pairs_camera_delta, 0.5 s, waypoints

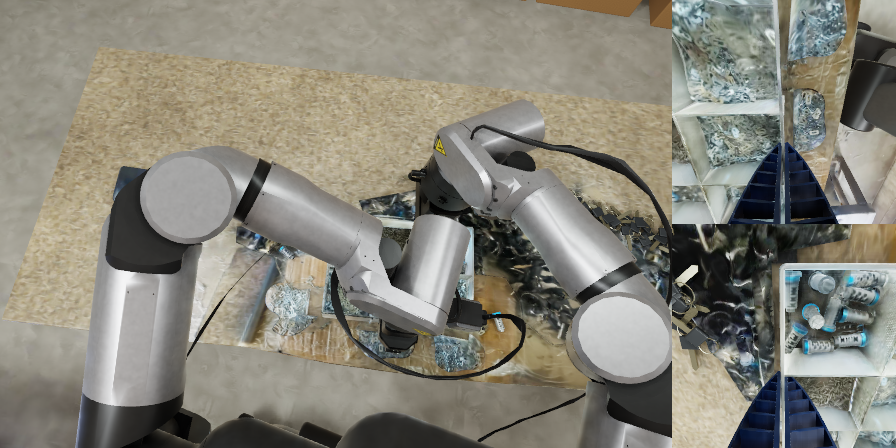R 141 -3 837, -11 35 93, -9 93 -36, 3. L 92 156 774, -2 36 93, -8 93 -36, 3. Camera 845, 2 -35 -94

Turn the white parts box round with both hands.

R: position x=+2 y=-11 z=-27 rotation rx=+0.2 ry=+0.0 rz=+0.2 grip=-3 | L: position x=+1 y=-10 z=-26 rotation rx=+0.2 ry=+0.1 rz=+0.2 grip=-3
